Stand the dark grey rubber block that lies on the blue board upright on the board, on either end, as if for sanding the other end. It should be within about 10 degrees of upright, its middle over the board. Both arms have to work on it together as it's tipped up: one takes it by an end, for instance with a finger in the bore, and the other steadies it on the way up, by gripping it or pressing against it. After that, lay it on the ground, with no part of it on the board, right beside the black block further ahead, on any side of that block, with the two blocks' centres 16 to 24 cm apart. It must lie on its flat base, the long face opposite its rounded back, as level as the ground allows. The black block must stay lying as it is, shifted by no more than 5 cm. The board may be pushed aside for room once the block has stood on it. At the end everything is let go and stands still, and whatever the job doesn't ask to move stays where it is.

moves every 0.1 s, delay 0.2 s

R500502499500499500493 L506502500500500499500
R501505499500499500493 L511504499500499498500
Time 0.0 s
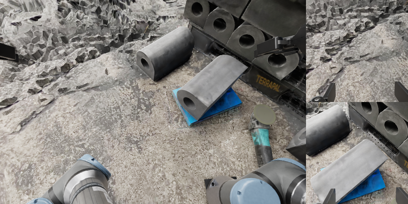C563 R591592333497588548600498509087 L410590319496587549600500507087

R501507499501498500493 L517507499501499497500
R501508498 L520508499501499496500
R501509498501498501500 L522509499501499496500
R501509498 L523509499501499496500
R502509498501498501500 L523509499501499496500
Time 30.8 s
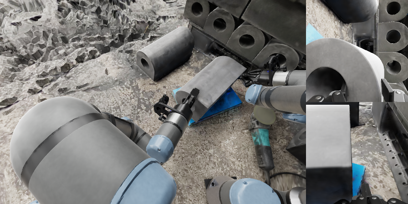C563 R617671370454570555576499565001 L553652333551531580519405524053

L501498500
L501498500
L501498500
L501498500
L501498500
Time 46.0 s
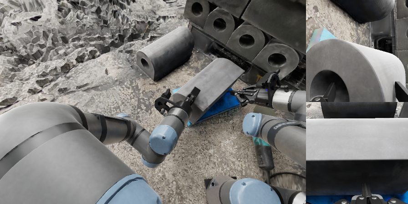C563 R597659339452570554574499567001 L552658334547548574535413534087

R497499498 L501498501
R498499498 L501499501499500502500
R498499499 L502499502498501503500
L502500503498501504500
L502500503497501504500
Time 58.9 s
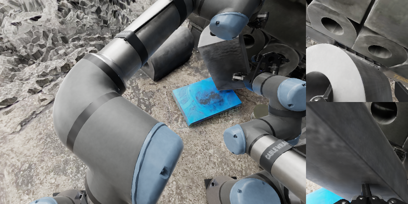C563 R602645354506570571600500492001 L592614382535587536592476467087

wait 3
R502500500501501501498 L499500500500501501486
R504500500 L498498500500501502486
R506500499501501503498 L497497500500501503460
R507501499501500504498 L496496500501500504460
R506501499501500504498 L498498499501500504460
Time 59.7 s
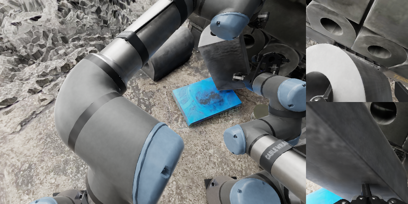C563 R602645354506569572600501491001 L593614383535587536591477467081

R506501499501500503498 L498497500501500503460
R504500500 L501499500500500503460
R504500502499500502498 L501500503499500503460
R504499502 L502500505498501503460
R503499503498502502498 L503500507498502503490
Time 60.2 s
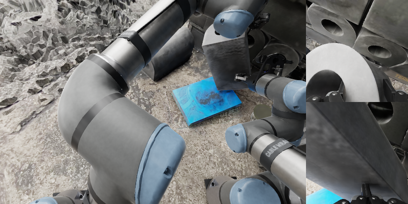C563 R604645353503569572600504491001 L593613382533587536592480466058

R503498498499500502498 L506500506498504504490
R503497492499498501498 L508500505499506504490
R503497486500496501498 L510499503500509505490
R502496481501493501498 L511499501501511505490
R503496478501492500498 L511499500501512505490
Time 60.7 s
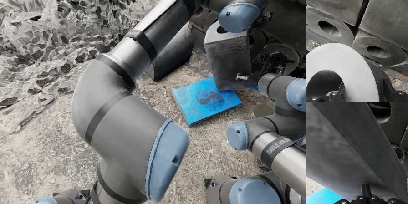C563 R605645353502570571599506491001 L595613384531589534591482464058

R502497482501494500498 L508499500501509504490
R503497482502493500498 L508499499502511504490
R504498481502492500498 L509499497502512504490
R504498479502491500498 L511499496503514504490
R504498483502492500498 L509500497502512503490
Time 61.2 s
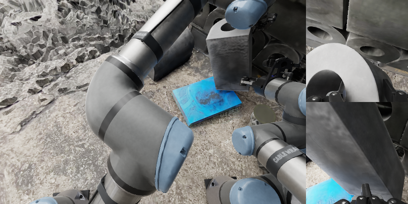C563 R605644347497569572600506498001 L599612383531590531587487453058

R505498482502492500498 L509500496503513504490
R505498481502491500498 L510500495503514504490
R506499480502491500498 L510500494503514504490
R507500479502489500498 L510500492503516504490
R508500479502489500498 L510500490504517504490
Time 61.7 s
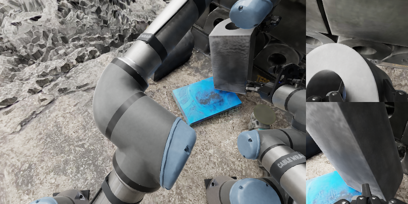C563 R607643342490568573600506507001 L603612381532590530580491441058

R508501481502489500498 L509500491503515504490
R509502481502489500498 L508500489504516504490
R510503481502488500498 L508500488504517504490
R509503484502489500498 L506501490504514504490
R510504485502488500498 L506501489504515504490
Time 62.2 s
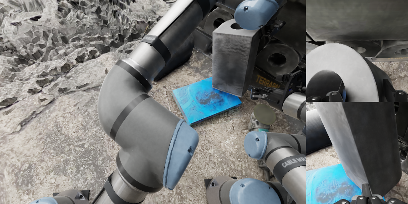C563 R609643336482566573598506519001 L606612378533590527569496428058

R511505485503487500498 L505501487504516504490
R509504489502490501498 L503501490503513503490
R511505489503489501498 L502501489504513503490
R512506489503488501498 L501501488504514503490
R514508490503486500498 L501501486505515503490
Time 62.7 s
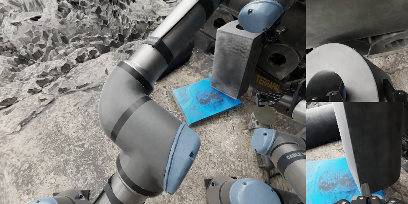C563 R612645331473565571595506531001 L609612374534590526557502418058

R515510490503485500498 L500502485505516503490
R515511492503484500498 L499502485505516502490
R516512494503484500498 L498502485505516502490
R516513496503484500498 L497502486505516502490
R515514498504484501498 L496502486505515502490
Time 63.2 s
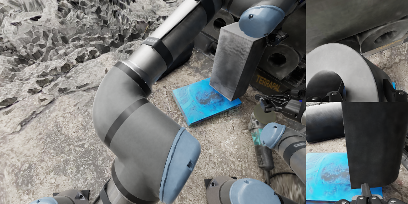C563 R616648328463563568590505544001 L610613370536590524543507410058

R515514501504484501498 L495502488504515502490
R514515503504484501498 L494502490503514502490
R513515505504484500498 L492501493502514501490
R513516507503484500498 L491501495502514501490
R511516509503483500498 L490500497501514500490
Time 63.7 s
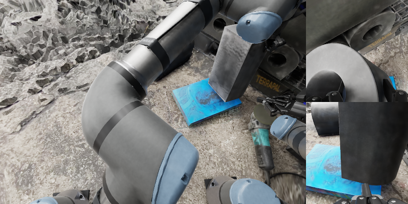C563 R620652328451561563581503559001 L610613365538590522527512405058

R511517511503483500498 L490500498501514500490
R509517514503484501498 L491500500500511500490
R508516515503484501498 L492500501500508500490
R505513513503488501498 L493500502500505500490
R504509509502491500498 L494501497502502501490
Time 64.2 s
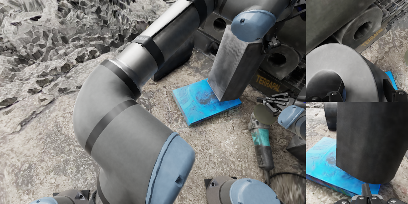C563 R623657330441559555569501572001 L609613363541589517513513402058

R502505506501495500498 L496502492504501501490
R501502503 L497504487506500501490
R501501502 L497505483508500501490
L497505483508500501490
L497505483508499501490
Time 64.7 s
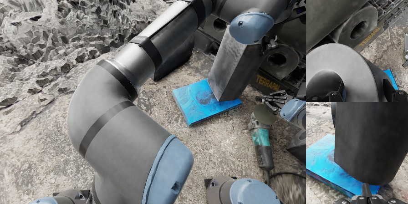C563 R624660333436558551563500578001 L608614361542589518510516402058

L498506484508499501490
L498506485508499501490
L497505489506499501490
L497504490506499501490
L497504491505499501490
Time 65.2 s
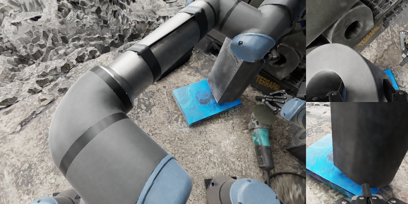C563 R625660333436558551562500578001 L609615355541587525509524403058

L497504491505499501490
L496504492505499501490
L496504493504499501490
L496504494504499501490
L496503495504499501490
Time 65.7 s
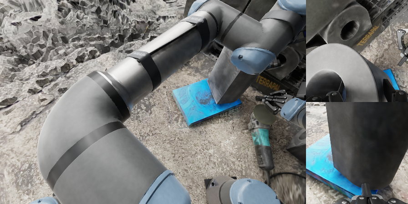C563 R625660333436558551562500578001 L609616351541586530509529405058

L496503495504499501490
L496503496503499500490
L496502498
L496502499502499500490
L496502499
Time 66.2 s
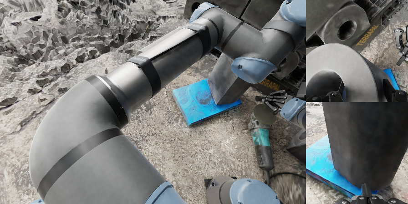C563 R625660333436558551562500578001 L609617349540585533509532406058

L496502499502499501490
L496502499
L496502499502499501490
L496502499
L496502500
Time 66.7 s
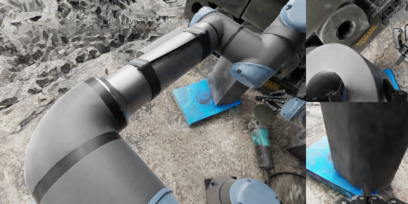C563 R625660333436558551562500578001 L610618347540585535509534406058

L496501500502499500490
L496502500
L496502500502499500490
L496502500
L496502500502499501490
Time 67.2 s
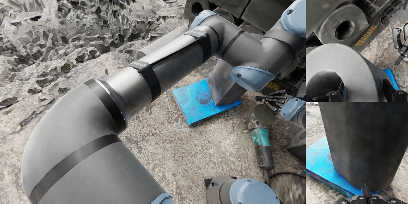C563 R624660333436558551562500578001 L610618346540584536509535407058

L496501500
L496501501
L496501501
L496500502
L496500502
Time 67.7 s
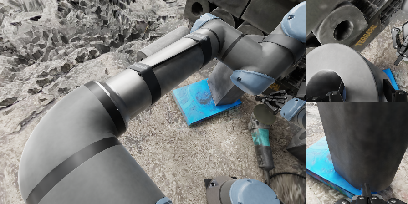C563 R624660333436558551562500578001 L610619345540584537509537407058

L496500502
L496500502
L496500503
L496500503
L496500503
L496500503
L495500502501500500529
L494500502501500500529
L497500503500492502529
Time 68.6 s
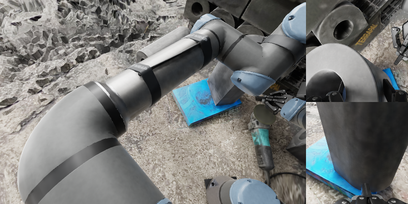C563 R625660333436558551562500578001 L610619345540584538509537408058

L500501504498484503529
L503500504495477504524
L506500503492472505508
L507500504490470504500
L507499504489469504500
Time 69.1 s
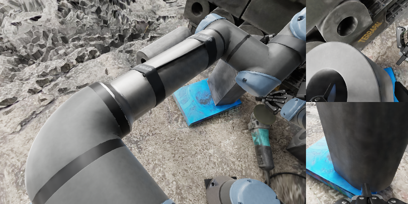C563 R625660333436558551562500578001 L610619346534585540518536409087

L507499505487469503500
L507499505486470502500
L507498505486470499500
L507498506485471497500
L507498506485471494500
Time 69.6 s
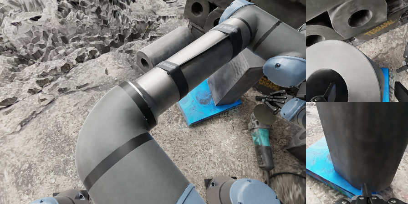C563 R625660333436558551562500578001 L612619347519591538545526415087

L507498507485472492500
L506498508485472490500
L507497509485472488500
L506497510486472487500
L506497510486472486500
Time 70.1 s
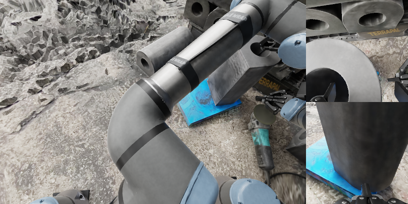C563 R625660333436558551562500578001 L615618348515595528570510429087

L506498511487472486500
L505498512488472486500
L503498510491478489500
L503498511493479490500
L502498511494480490500
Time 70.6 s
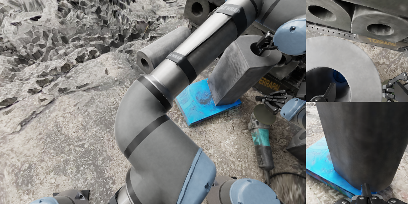C563 R625660333436558551562500578001 L618617351522595521587491452087

L502499510495481492500
L500499510496481492500
L500496510497482493500
L499496510497482494500
L499496509498484495500
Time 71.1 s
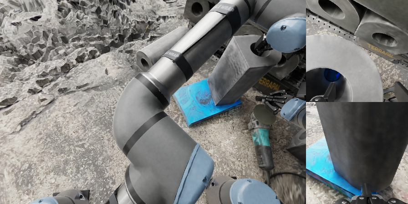C563 R625660333436558551562500578001 L619618354527594520594480471087

L498497508498485496500
L498498508499486497500
L498498508499487498500
L498498508499488498500
L498499507499489498500
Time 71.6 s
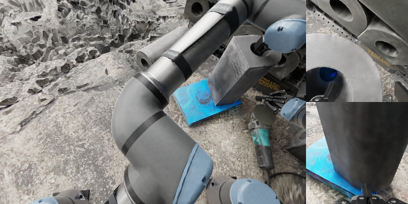C563 R625660333436558551562500578001 L619617356528593522596474487087

L498500506499490499500
L498501505499492499500
L498500505499492500500
L498501505499492500500
L498501505499492500500
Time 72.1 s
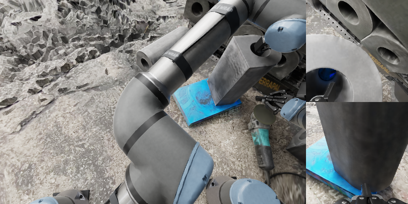C563 R625660333436558551562500578001 L619616358527593525596472498087

L498501505499491500500
L498501505499491500500
L498501505499491500500
L497501505500491500500
L497501505500492500500
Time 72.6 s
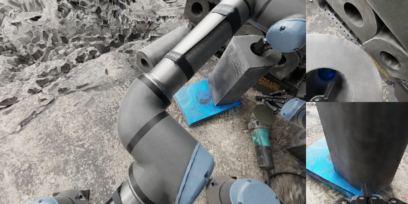C563 R625660333436558551562500578001 L619617359526593526596472506087

L498500504500494500500
L498500503500496501500
L498500502
L498500501
L498501501
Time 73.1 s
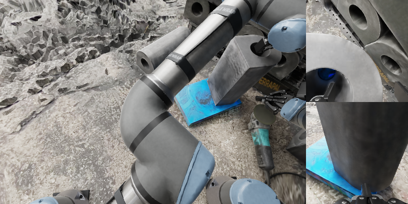C563 R625660333436558551562500578001 L619617360524593528595472513087

hold
hold
hold
hold
hold
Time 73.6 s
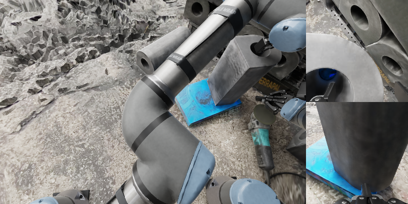C563 R625660333436558551562500578001 L619617360523593528595473514087

L500500500500500499476
L500499499500501499476
L500498499500501499460
L500495498500501499460
L500496499500501500460
L500496499500500500460
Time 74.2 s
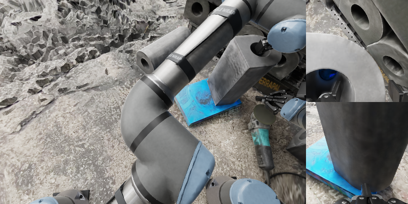C563 R625660333436558551562500578001 L618618360523593528595473514068

L500497499500500500460
L501497499500500500460
L501497499500500500460
L501497499
L501497500
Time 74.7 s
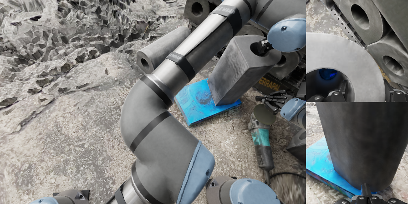C563 R625660333436558551562500578001 L618617360523594527595473513054

L501497500
L501497500
L499496499501500498490
L496495499501500497490
L491493498501500495490
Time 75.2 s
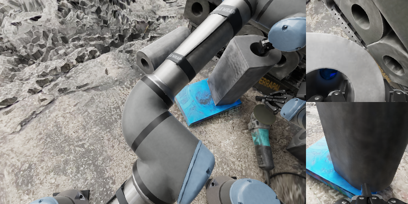C563 R625660333436558551562500578001 L618617360522594527595473514054

L486491497501500493490
L486491497501500494490
L484491497501500493490
L482491497501500493490
L480490497501500492490
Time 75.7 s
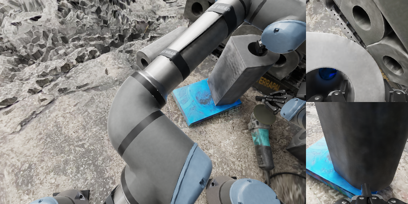C563 R625660333436558551562500578001 L616616360527592528594469513054

L480490497501500492490
L479491497501500492490
L478491497501500491490
L477491496502500491490
L476491496502500491490
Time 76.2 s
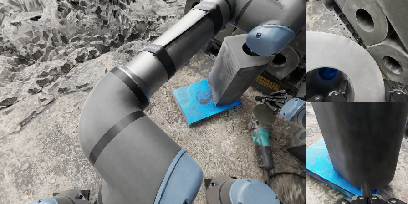C563 R625660333436558551562500578001 L611614359533590529591462513054

L478492497502500492490
L478492497502501492490
L478493497501501492490
L477493496501501491490
L476493496501500491490
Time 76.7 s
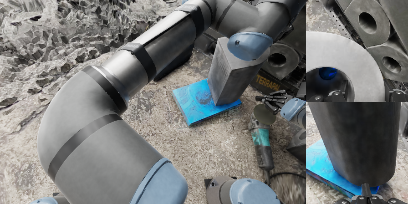C563 R625660333436558551562500578001 L604612358541586530588454513054

L476493496501500491490
L476494496502500491490
L475495496502500491490
L475495496502500491490
L475495496502500490490
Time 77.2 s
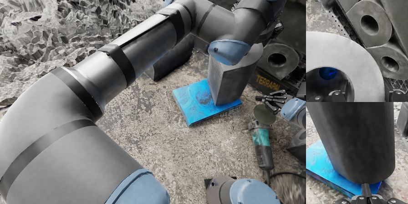C563 R625660333436558551562500578001 L598611357548582530583446512053

L475496496502500490490
L481496497501500493490
L481497497501500493490
L480497497501500493490
L478498496501500492490
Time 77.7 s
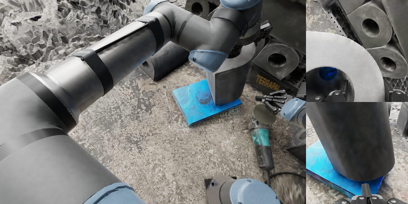C563 R625660333436558551562500578001 L591610356556577532578439511053

L476498496502500491490
L478498496502500491490
L477499496502500491490
L477499496502500491490
L476499496501500491490
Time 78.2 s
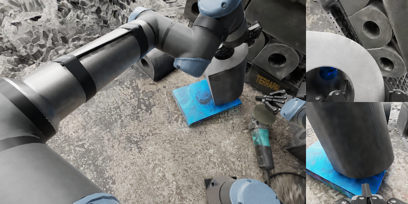C563 R625660333436558551562500578001 L585610355561572533573433511053

L478500496501500492490
L478500496501500492490
L477500495501500491490
L479501496502500492490
L483502496501500500514
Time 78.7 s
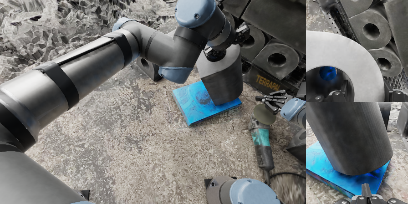C563 R625660333436558551562500578001 L578610355567566533567427510053

L487502497499501509506
L490504498498501518512
L492506499497501524513
L492509499496500527517
L492512499496500528509
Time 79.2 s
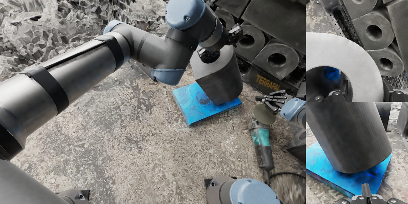C563 R625660333436558551562500578001 L574610354565568533569429510057

R499498500498501501514 L489516499496500529512
R499497500496502503506 L488517498496500530510
R498495501494503504513 L487518498496501530510
R498493501493504505513 L486519498496501530510
R497492502492504505513 L486520497496501530512
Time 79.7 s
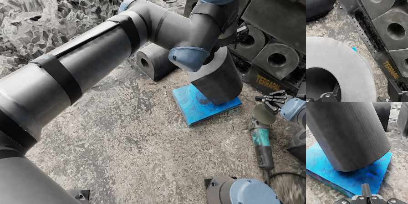C563 R624660333436558550563502578005 L571613355543585530587452512073

R496492502492504505510 L485521497496500530512
R495492503491504505518 L484518497496500521507
R494491504491504505515 L484515496497500512507
R493491504491504505518 L483512496498501504500
R492491505491504505515 L483510496498501498500
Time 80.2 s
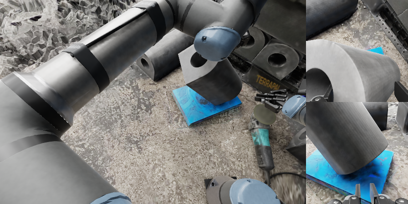C563 R623658334435558548566512574020 L567618354516595527597480514087

R491491505491504506518 L481511495498501495500
R491491505492504506514 L481510495498501492500
R490491506492504506518 L480511495499501491500
R489491506492504505515 L479511495499501490500
R491492505494503504511 L484509495499500492500
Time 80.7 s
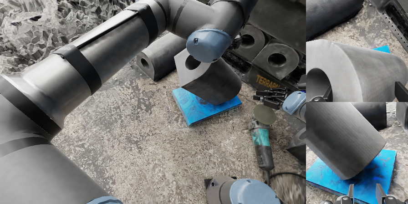C563 R621655335433559545568523570038 L562621354517595525597479513088

R491493505494503504515 L483510495499500492500
R491493505493503504511 L483510495499501492500
R492494504494503503507 L485509495499501493500
R491493505494503503514 L484510495499501492500
R490493505494503503511 L483511494499501491500
